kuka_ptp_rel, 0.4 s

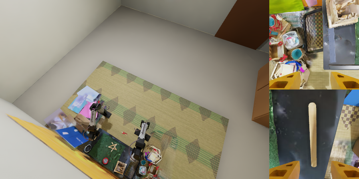R joints 21 97 68 -56 4 14, 298 -205 74, 10 -3 -99, 13 -99 4, 33. L joints 13 78 97 -83 5 12, 279 360 299, 46 3 -89, 0 -100 -3, 32. Camera 327 378 1814, -42 -24 -87, -49 87 0

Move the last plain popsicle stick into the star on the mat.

R: GRIP(32.2)
L: PTP_REL {A1 -0.15, A2 0.22, A3 0.22, A4 -0.11, A5 -0.13, A6 -0.27}
L: GRIP(31.8)
